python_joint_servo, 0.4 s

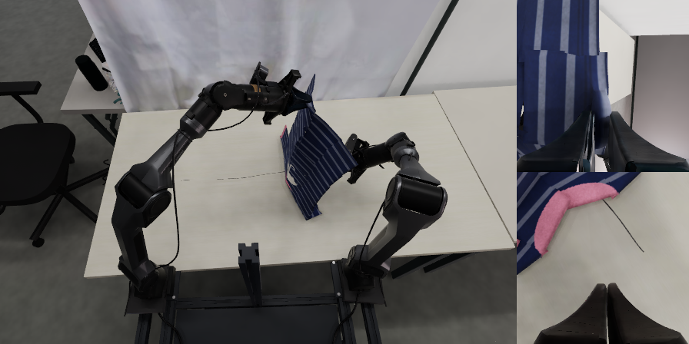R joints -21 96 -57 38 59 -104, 324 -308 110, 25 47 -85, 87 -48 -1, 0. L joints -41 112 -120 -41 48 -41, 333 -141 423, 25 -89 -38, 1 -39 92, 11. Camera -175 -18 939, 51 0 -86, -4 -100 -2
right.servo_j([-0.358, 1.674, -1.003, 0.667, 1.032, -1.809])
right.gripper.move(0.000)
left.servo_j([-0.717, 1.950, -2.101, -0.720, 0.846, -0.720])
left.gripper.move(0.011)

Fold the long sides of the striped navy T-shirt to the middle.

left.gripper.move(0.000)
